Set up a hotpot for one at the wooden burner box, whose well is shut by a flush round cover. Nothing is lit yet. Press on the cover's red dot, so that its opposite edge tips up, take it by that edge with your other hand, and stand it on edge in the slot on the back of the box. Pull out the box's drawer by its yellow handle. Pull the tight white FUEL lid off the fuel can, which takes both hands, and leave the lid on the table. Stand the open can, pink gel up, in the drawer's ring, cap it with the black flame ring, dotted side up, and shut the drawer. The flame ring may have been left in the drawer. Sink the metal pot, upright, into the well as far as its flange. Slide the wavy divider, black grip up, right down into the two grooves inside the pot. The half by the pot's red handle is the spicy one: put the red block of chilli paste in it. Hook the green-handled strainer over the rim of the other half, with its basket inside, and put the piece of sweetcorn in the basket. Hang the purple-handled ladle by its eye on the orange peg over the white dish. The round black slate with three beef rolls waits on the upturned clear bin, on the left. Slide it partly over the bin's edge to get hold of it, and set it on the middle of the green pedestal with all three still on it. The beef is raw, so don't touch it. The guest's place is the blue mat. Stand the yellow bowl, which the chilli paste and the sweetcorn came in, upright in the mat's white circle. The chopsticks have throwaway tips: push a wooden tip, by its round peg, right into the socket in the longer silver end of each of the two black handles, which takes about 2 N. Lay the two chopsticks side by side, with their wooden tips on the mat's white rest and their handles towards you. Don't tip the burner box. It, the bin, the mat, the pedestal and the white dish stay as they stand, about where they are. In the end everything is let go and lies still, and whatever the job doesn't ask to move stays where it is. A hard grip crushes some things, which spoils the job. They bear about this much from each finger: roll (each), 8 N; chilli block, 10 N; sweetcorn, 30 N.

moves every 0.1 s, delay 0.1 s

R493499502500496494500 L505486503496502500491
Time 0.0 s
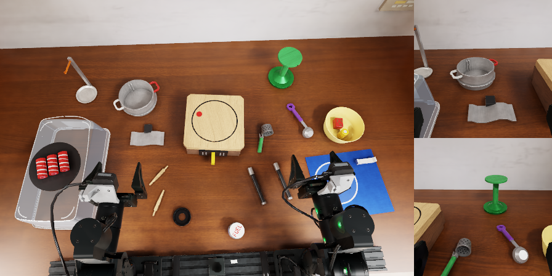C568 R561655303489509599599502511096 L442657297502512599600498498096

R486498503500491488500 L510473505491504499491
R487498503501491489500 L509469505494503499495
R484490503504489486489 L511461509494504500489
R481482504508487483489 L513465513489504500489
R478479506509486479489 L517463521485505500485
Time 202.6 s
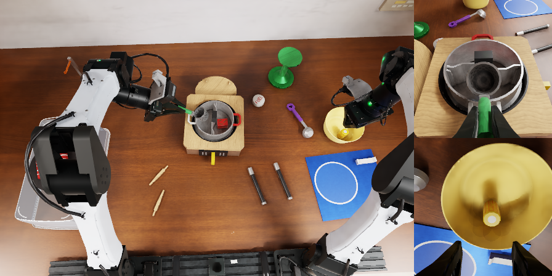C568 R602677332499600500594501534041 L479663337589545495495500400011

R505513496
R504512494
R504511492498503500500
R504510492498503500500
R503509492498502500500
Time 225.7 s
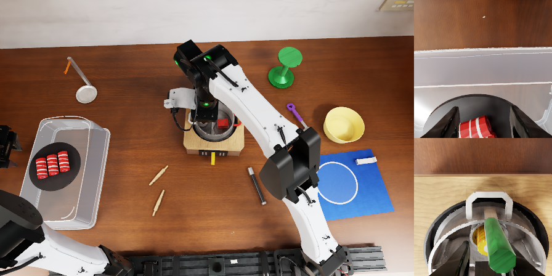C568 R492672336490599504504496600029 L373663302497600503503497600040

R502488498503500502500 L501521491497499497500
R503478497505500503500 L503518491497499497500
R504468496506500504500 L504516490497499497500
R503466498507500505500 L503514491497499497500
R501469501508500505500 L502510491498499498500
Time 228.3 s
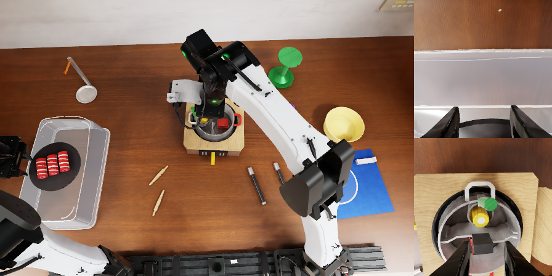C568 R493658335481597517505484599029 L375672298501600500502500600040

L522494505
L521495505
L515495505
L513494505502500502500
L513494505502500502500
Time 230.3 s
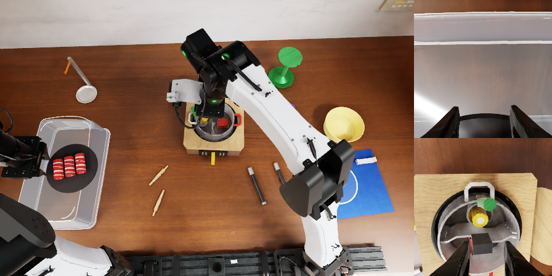C568 R493657335481597517505484599029 L387672298499600500501500600040

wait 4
R503502486499497500500 L493492502500499500500
R505503472499493500500 L486485504501499501500
R507501465501491501500 L477472508503499502500
R503489465505489505500 L470466511504499504500
R499484472506491506500 L472474507503499504500
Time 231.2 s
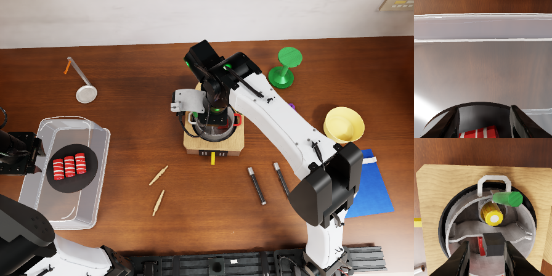C568 R495661331480597517501483599029 L385666300499600502501498600040

R499487470506490508500 L481478499499500502500
R498492469508488509500 L490479492496501498500
R498494463508486509500 L489485494497501499500
R497491462509485510500 L486492499
R496490462510485511511 L487499499
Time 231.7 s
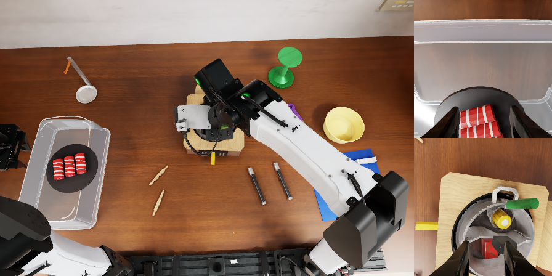C568 R494657324467590527491468594029 L383657300500600501501499600040

R497492462510485510511 L488500499
R496495462509484509506 L489500499
R496497463509484509500 L488500499
R494500464509484509500 L490500498
R493503465508485509500 L494499498
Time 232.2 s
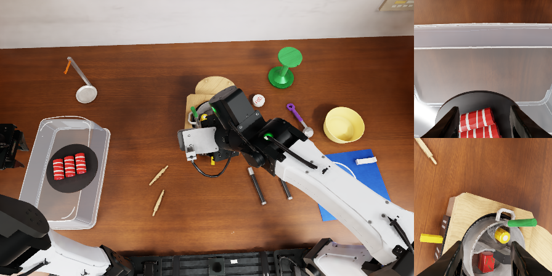C568 R492653314448578536482449584039 L381657300500600501501499600040

R490505466508485509500 L497499499
R489508468508485508500
R487510469508484508500
R486511471508484507500
R485516472507484507507
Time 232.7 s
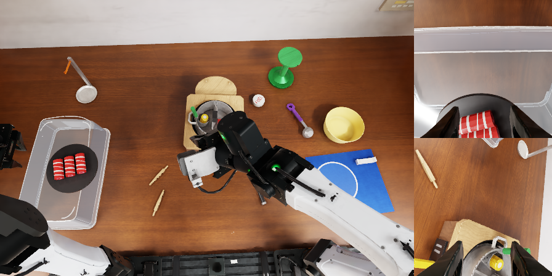C568 R486653307432563537477433571039 L381656300500600501502499600040

R483520472506484506507
R482521473506484506500
R479522475506484506500
R478527477506485505500
R477530477506485504500
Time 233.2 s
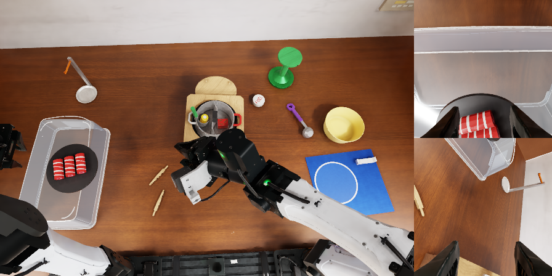C568 R476655302418546534476419554046 L381656300500600501502499600040

R475530479506485504500
R473530481506484505500
R469528484507484506500
R467527486508484506500
R464525487509484506506
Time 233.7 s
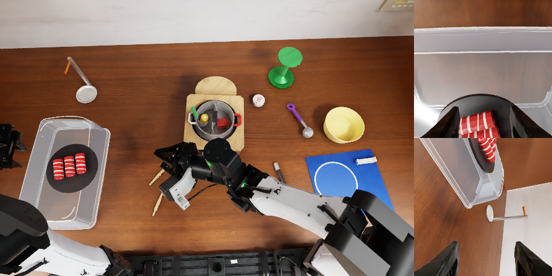C568 R464659301409531526480410538046 L380656300500600501502499600040

R460520490510484508506
R472510491507488506500
R472510491507488506500
R467507492510487509500
R460510493512486511500
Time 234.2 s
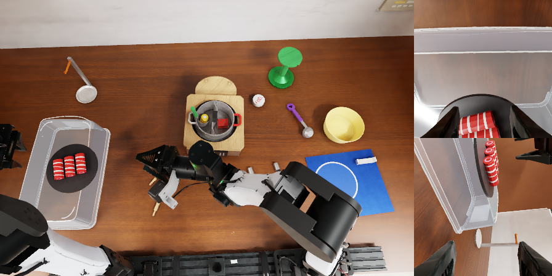C568 R449666301402516514488403520051 L380656300500600501502499600040

R463515490511486509500
R474511489508489506500
R478507490507490505500
R480505491507491506500
R481507493507491505500
